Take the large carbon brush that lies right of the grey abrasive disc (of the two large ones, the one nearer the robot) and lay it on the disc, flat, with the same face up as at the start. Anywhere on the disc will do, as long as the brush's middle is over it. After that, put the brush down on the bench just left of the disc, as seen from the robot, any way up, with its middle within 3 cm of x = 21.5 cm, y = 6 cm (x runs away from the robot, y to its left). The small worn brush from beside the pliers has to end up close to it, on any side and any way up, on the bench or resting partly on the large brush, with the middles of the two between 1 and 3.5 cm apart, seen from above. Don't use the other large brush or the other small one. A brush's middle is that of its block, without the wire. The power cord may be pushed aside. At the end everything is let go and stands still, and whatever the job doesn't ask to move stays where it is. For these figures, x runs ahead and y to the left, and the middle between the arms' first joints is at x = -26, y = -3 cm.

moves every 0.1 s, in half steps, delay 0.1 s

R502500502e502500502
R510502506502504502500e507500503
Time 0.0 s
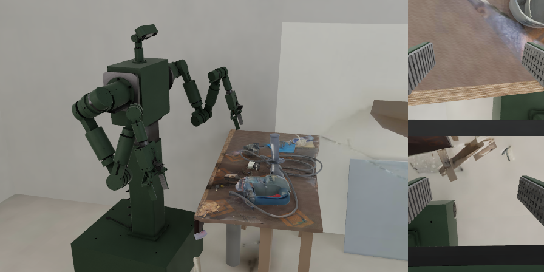C520 R459690593527596489462500408086e413677605 L556686793530595489470499405086e503672817

R519506514506510501500e512498508
R529506522508514500500e517498513
R537508529511516502500e526494515
R543510536513520503500e529494518
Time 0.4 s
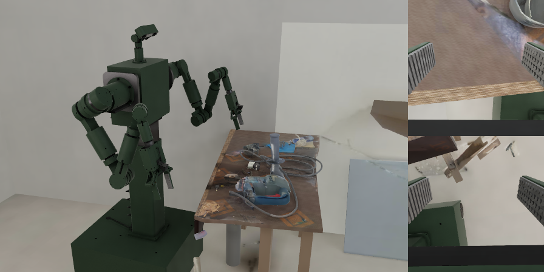C520 R465691597526596491454504411086e417676607 L556686793530595489470499405086e503672817

R548510541515524505500e533492521
R555510547515526505500e538490524
R557510553513528505500e539488526
R557510557514530507500e539486528
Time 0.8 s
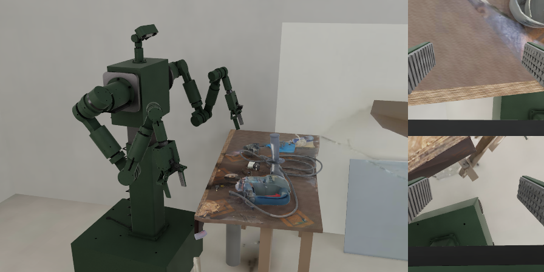C520 R476694607521598498437512423086e424674612 L556686793530595489470499405086e503672817

R559508563514530507500e541482530
R557506565512532508500e542480534
R556508568510534510500e542478534
R554506570508534510500e542476534
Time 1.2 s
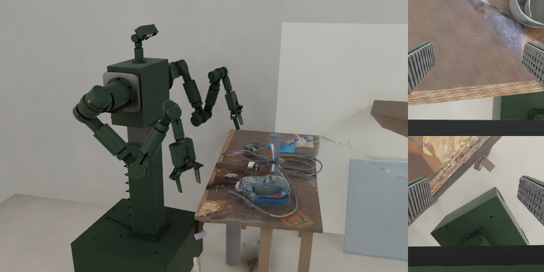C520 R489696621515599503419514443086e433670619 L556686793530595489470499405086e503672817

R550504569506534509500e539474537
R546504570506534509500e537474537
R539504567504532509500e534472536
R534504564502532510500e532472534
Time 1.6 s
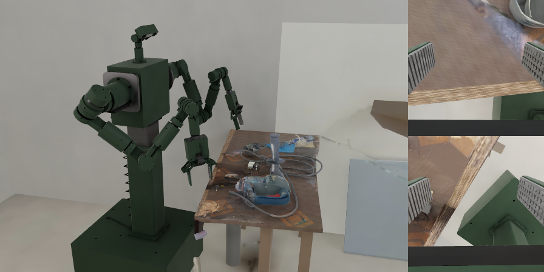C520 R501697638508600505405509471086e442664628 L556686793530595489470499405086e503672817

R532502561500532508500e530470532
R528502555498530509500e527472531
R523502550497528507500e523474530
R518502545497524505500e518478527
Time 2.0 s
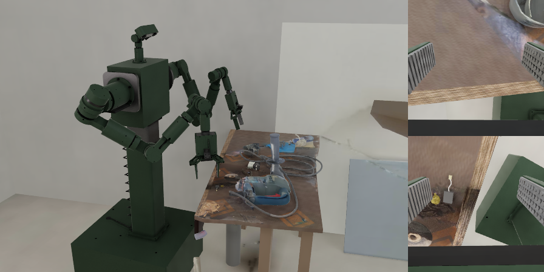C520 R507698650503600503400503495086e448658634 L556686793530595489470499405086e503672817

R514502538497522505500e515480523
R511502530497520505500e512482520
R507502523498514502500e510486516
R505500515498510500500e505490511
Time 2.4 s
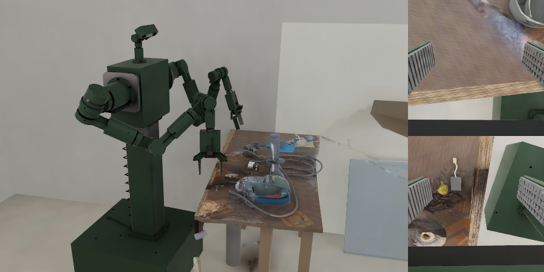C520 R509698657501600501400500509086e451654638 L556686793530595489470499405086e503672817

R504500509498506500500e504492507
Re503496503
hold
hold
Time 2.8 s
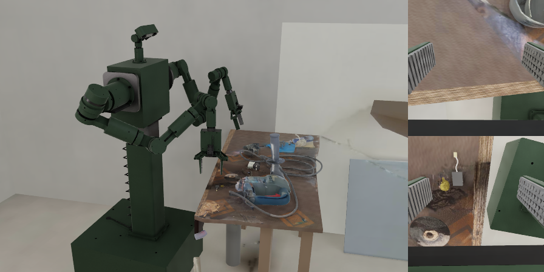C520 R510698659500600500401500512086e452653640 L556686793530595489470499405086e503672817

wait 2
R507508496500500502460
R515516493500502500460
R516516490500502500460
R515518493500500500467
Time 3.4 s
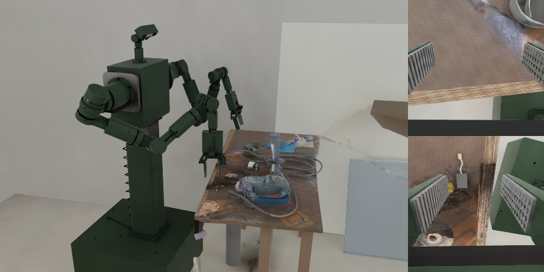C520 R512700658500600500401500513048e452652639 L556686793530595489470499405086e503672817

R515518493500500500487
R514520491e506494482
R516520490e506494482
R510522492
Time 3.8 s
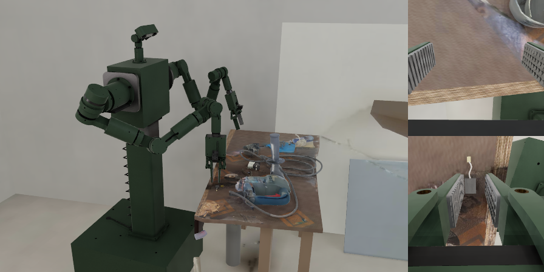C520 R516705656500600500401500513023e453652637 L556686793530595489470499405086e503672817

R503524497
R500518498
R498514500
R500516500
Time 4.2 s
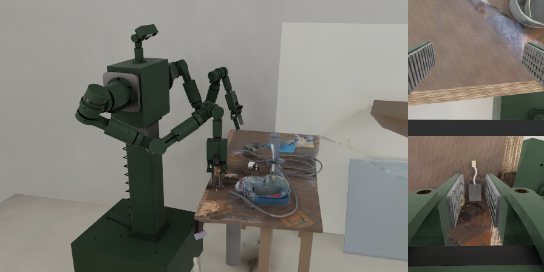C520 R517709656500600500401500513023e452653636 L556686793530595489470499405086e503672817

R500516500
R498512502
R499508504
R501506506
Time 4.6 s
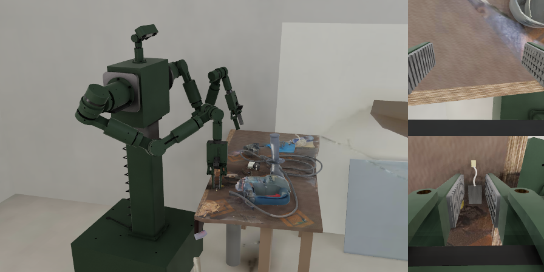C520 R517712656500600500401500513023e451654636 L556686793530595489470499405086e503672817

R501504506500500500496
Re502496491
R498500502500500500493e504496489
hold
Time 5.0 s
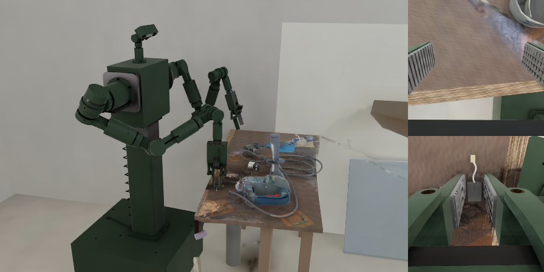C520 R517712657500600500401500513019e452653636 L556686793530595489470499405086e503672817

R500500500500500500495
hold
R500500500500500500495
hold
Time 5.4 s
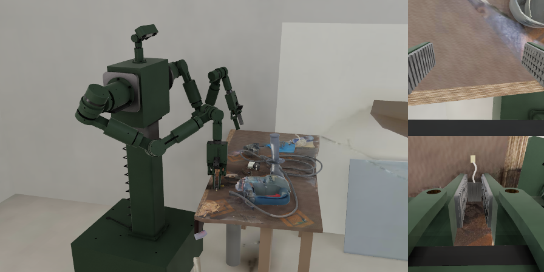C520 R517712657500600500401500513015e452653635 L556686793530595489470499405086e503672817

R500492500500500500505
R500484500
R502468500
R502454500
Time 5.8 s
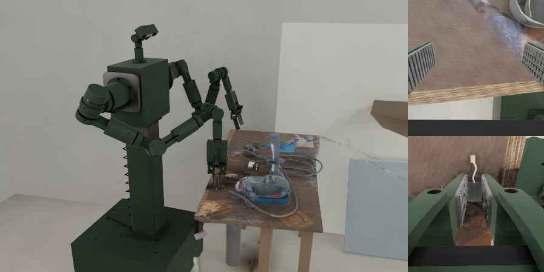C520 R517710657500600500401500513014e452653635 L556686793530595489470499405086e503672817

R502472500
R500494502
hold
hold
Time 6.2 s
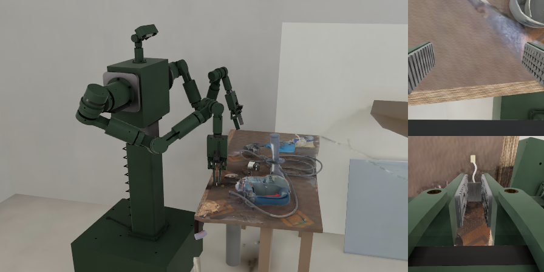C520 R517705657500600500401500513014e454650635 L556686793530595489470499405086e503672817

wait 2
R508500508500494498500
R514500519499488496500
R515500521499486496500
R515502521502488498500
R515502521502492498500
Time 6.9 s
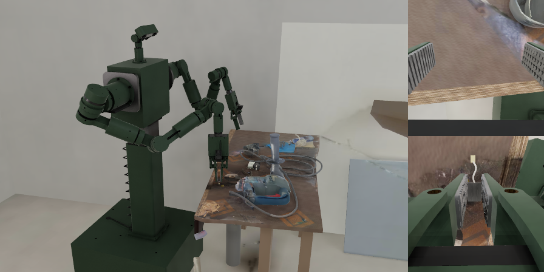C520 R520705661503600501400503504014e455649637 L556686793530595489470499405086e503672817

R515500521500492498500
R515500523500492498500
R515500523500494498500
R515500521500494498500
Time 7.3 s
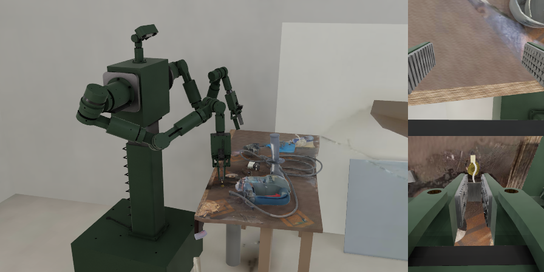C520 R523705666504600501400504500014e456647639 L556686793530595489470499405086e503672817

R514500519500492498500
R515500521500492498500
R515500523500492498500
R515502521500492498500e508484500
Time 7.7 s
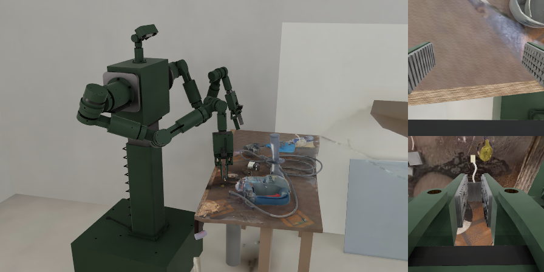C520 R527706671506600501400506494014e457643642 L556686793530595489470499405086e503672817

R515502521500494498500e508484500
R516500517500494498500
R514502519502492498500
R515506521500492498500
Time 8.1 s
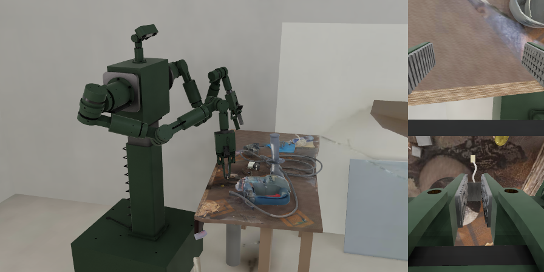C520 R530706676507600502401508488014e459639644 L556686793530595489470499405086e503672817

R515506521500492498500
R515506521499492496500
R515506521499492496500
R509504514
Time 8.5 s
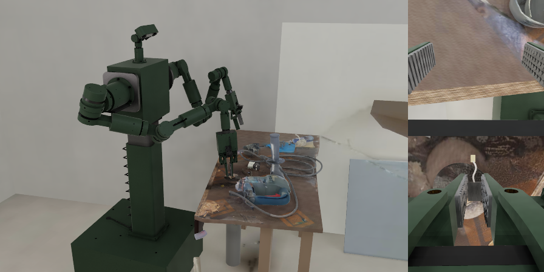C520 R533708680509600502402509483014e460637647 L556686793530595489470499405086e503672817

R506510511500496500500
R506516511500494500500e502490502
R506512507e503494495
R504506499
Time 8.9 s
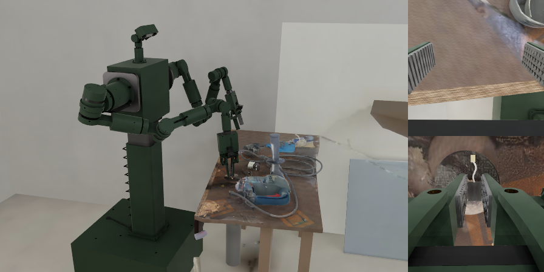C520 R535710683510600502403510479014e460635649 L556686793530595489470499405086e503672817

R500504498
R500502500500500498514
R500502500500500500513
R500502500500500500510
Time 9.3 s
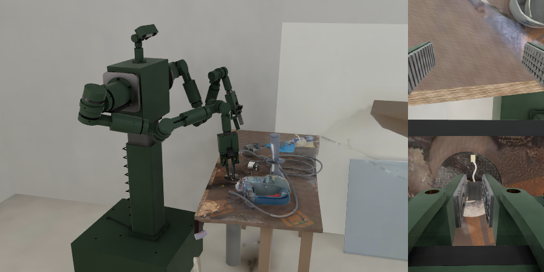C520 R535711683510599502403510479020e460635648 L556686793530595489470499405086e503672817

hold
hold
hold
hold
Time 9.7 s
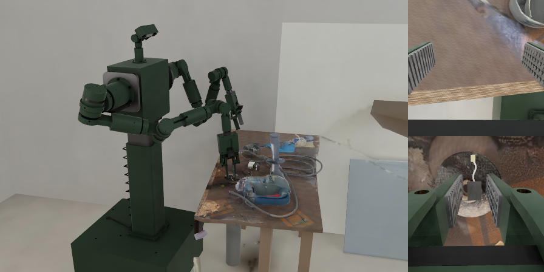C520 R535711683510599502403511479025e460635648 L556686793530595489470499405086e503672817

R500490500
R500480500
R500456500
R500436500
R502462502
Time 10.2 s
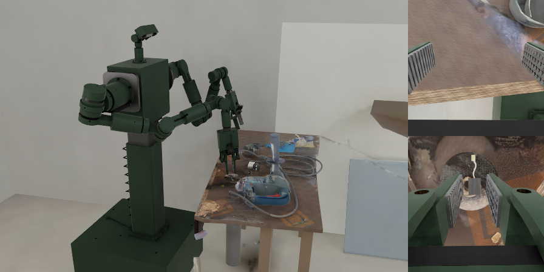C520 R535704683510599502403510479025e461633648 L556686793530595489470499405086e503672817

R502492500
hold
hold
hold
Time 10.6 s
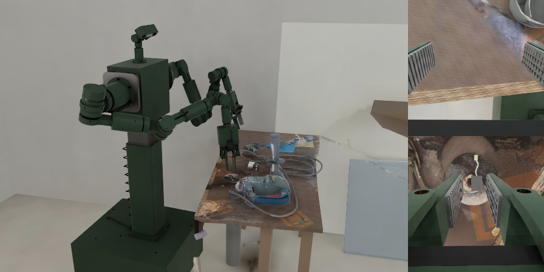C520 R535701683510599502403511479025e462632647 L556686793530595489470499405086e503672817

hold
R499500496e501502496
R492498481503498503500e500510480
R481496459503498505500e499524459
R472496438503500503500e494538442
R465496422503500503500e487548431
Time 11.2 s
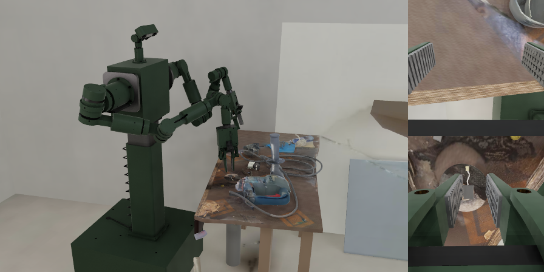C520 R531700674508600504403508478025e461636639 L556686793530595489470499405086e503672817

R457494405503500503500e481548424
R452492392e474548420
R446494391498500502500e469546425
R444496393497502503500e467540432
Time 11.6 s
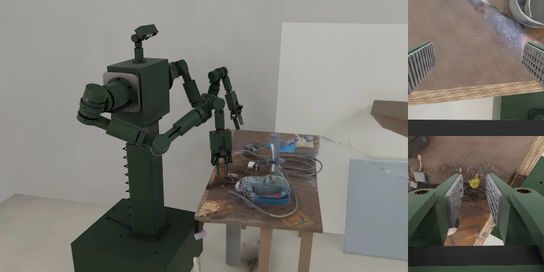C520 R522698655506600504403506478025e457646625 L556686793530595489470499405086e503672817

R447494405496502501500e467534442
R458494427496500499500e472526455
R475498458e482514473
R491500486e494506491
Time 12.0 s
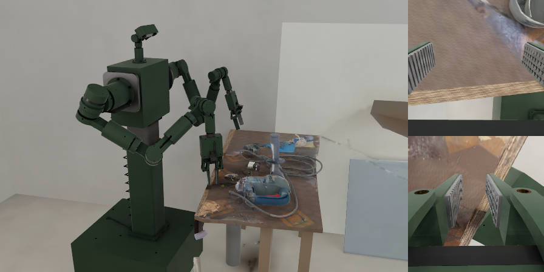C520 R511697637505600502402505479025e451652614 L556686793530595489470499405086e503672817

hold
hold
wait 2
L501502494e502500498
L506504478500506502500e504498489
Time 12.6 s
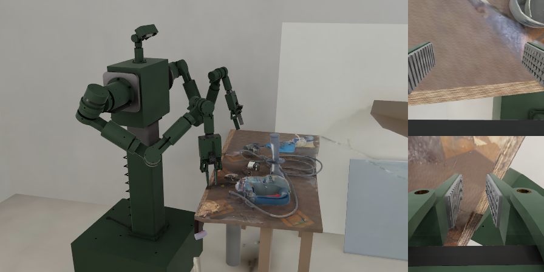C520 R511697636505600502402505479025e450653613 L556686793530595489470499405086e504671816

L509508457499512504500e508494480
L512510434499516506500e510490471
L512514413500520508500e512486461
L510516397500524508500e512484452
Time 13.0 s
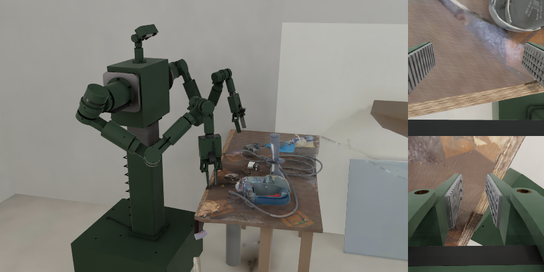C520 R511697636505600502402505479025e450653613 L558689781525596486460497408086e505670811

L507516384500528508500e513480446
L501518371500532508500e514476442
L493516364500534508500e513470438
L485516358502536508500e514464433
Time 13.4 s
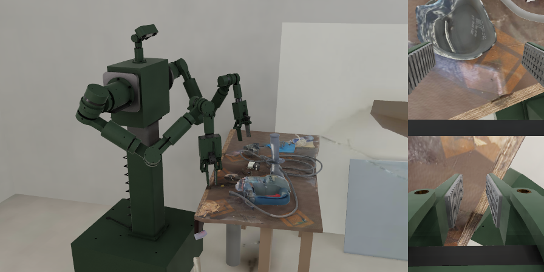C520 R511697636505600502402505479025e450653613 L559693750514597481438493422086e508664797

L477514358503538505500e512460434
L468512362503538505500e508456433
L461512369505536505500e505452431
L457512378507534503500e502450434
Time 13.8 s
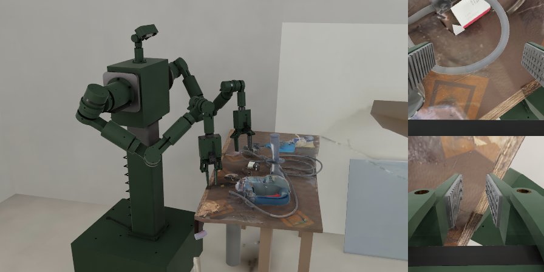C520 R511697636505600502402505479025e450653613 L553697723504598481421492440086e510656784

L455512389506532501500e499450439
L456512403506530499500e496450444
L457510417508528498500e493450448
L460510431507524496500e491450451
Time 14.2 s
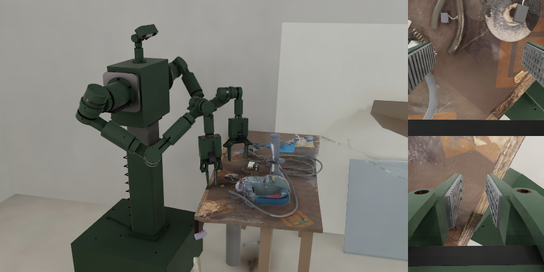C520 R511697636505600502402505479025e450653613 L544700700500599486409494460086e510645771

L467508444507520496500e489458459
L474510457507518496500e488458464
L480506463505516495500e490468472
L484506475503512497500e491474477
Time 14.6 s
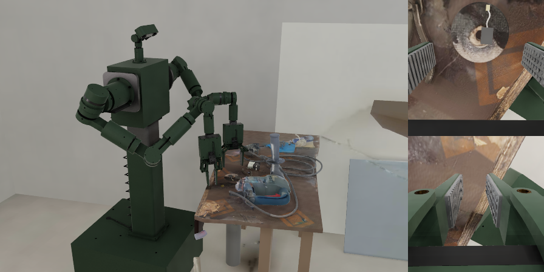C520 R511697636505600502402505479025e450653613 L537703688501600491403499474086e508635762

L490502484503508497500e492480483
L494500493e496488491
Le500496498
hold
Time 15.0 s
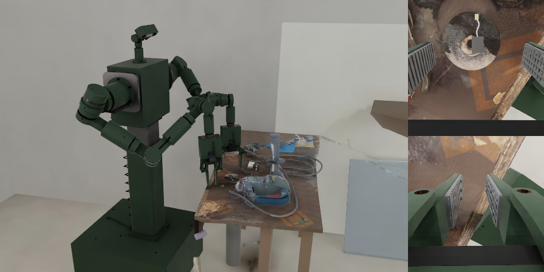C520 R511697636505600502402505479025e450653613 L535703685502600493402501479086e506632759

hold
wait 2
L502510500500500500460
L502518500502498502460
L500518502502498502460
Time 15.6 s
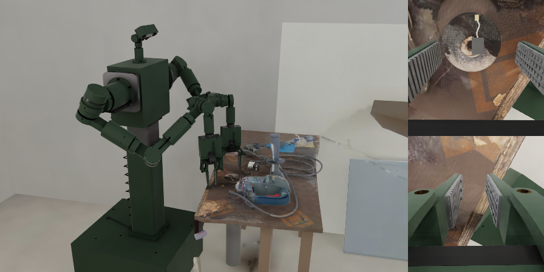C520 R511697636505600502402505479025e450653613 L535705685502600493402500479067e506632759

L500516500502500500470
L500518500502500500490e511488502
L500516500e513492505
L505510503
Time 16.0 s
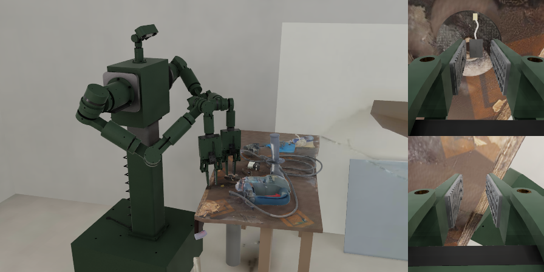C520 R511697636505600502402505479025e450653613 L535709685502600495402500478026e507630759

L500508502
L498510500
L500508500
L500506500
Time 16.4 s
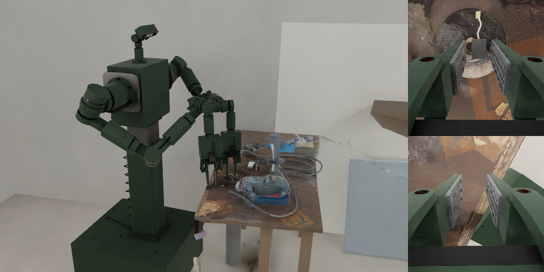C520 R511697636505600502402505479025e450653613 L535711685502600495402501478026e507630759

hold
hold
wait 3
L500500500500500500492
L500500500500500500492
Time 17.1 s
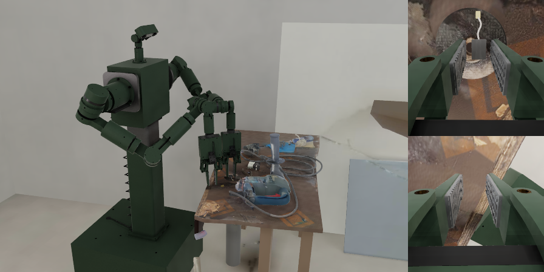C520 R511697636505600502402505479025e450653613 L535711685502600495402501478025e507631759

L500500500500500500492
hold
hold
hold
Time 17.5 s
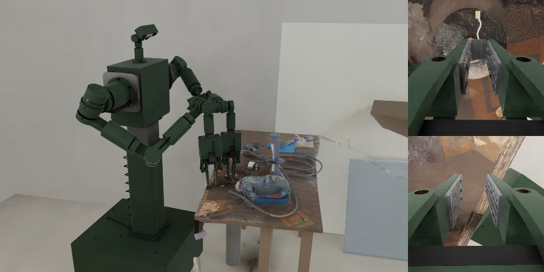C520 R511697636505600502402505479025e450653613 L535711685502600495402501478017e507630759

L500500500500500500494
L500500500500500500494e507494503
L500492500500500500495e509490502
L500484502
L500472500
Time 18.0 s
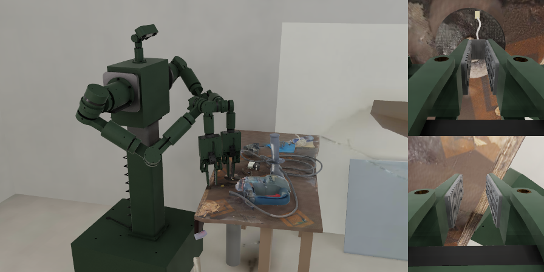C520 R511697636505600502402505479025e450653613 L535710685502600495402501478014e508629760

L502464500500500500506
L502478498
L502494498
hold
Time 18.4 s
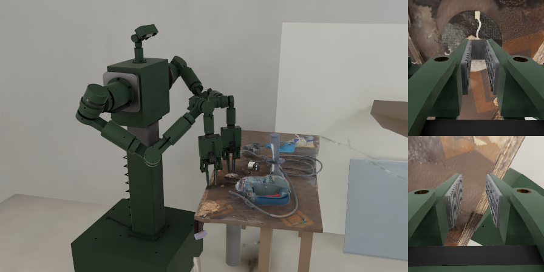C520 R511697636505600502402505479025e450653613 L535705685502600495402501478014e509628760

hold
hold
L503500512500486500500
L507502523500472500500
L510506527500476500500
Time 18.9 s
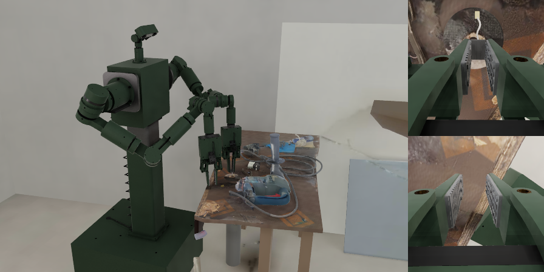C520 R511697636505600502402505479025e450653613 L536705687502600495404501471015e510629761

L509504525500482500500
L507504525500484500500
L508504527500484500500
L510504527500484500500
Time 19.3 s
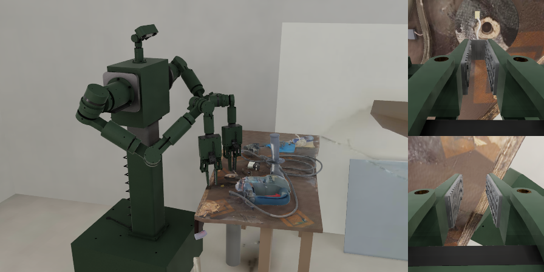C520 R511697636505600502402505479025e450653613 L538705692503600495410501457015e511635765

L509506525500484500500
L507506525500484502500
L508504527500484502500
L509508525500484500500
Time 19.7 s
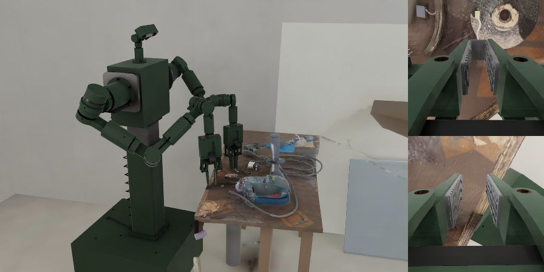C520 R511697636505600502402505479025e450653613 L540706698503600496416500446015e513639769

L509514523500482500500
L507516523500482500500
L504512520500486500500
L503514512500490500500
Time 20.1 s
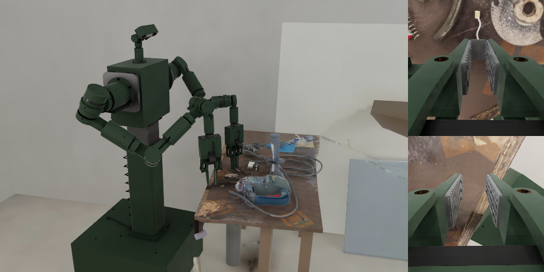C520 R511697636505600502402505479025e450653613 L541709703504600496424500435015e513643773

L504516507500492500500
L501512506
L500508502
L500504500500500500514
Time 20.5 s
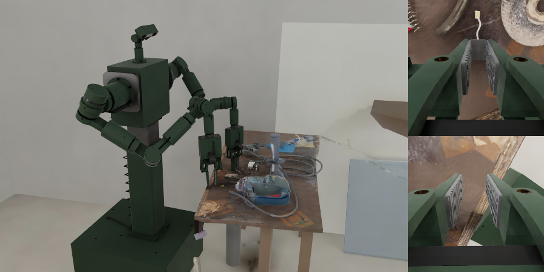C520 R511697636505600502402505479025e450653613 L542711704504600496426500432015e513645774

L500502500500500500512
L500500500500500500509
hold
hold
